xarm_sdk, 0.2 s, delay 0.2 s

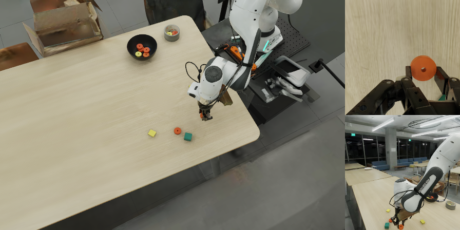R 549 232 65, 2 -1 -100, 26 97 0, 35. Camera 1014 682 1303, -25 -38 -89, -85 53 0
arm.set_servo_cartesian([549.4, 231.9, 65.2, -180.0, 1.1, 165.2])
arm.set_gripper_position(352)

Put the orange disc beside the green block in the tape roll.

arm.set_servo_cartesian([498.9, 96.9, 94.5, -180.0, -0.3, 165.6])
arm.set_gripper_position(2)
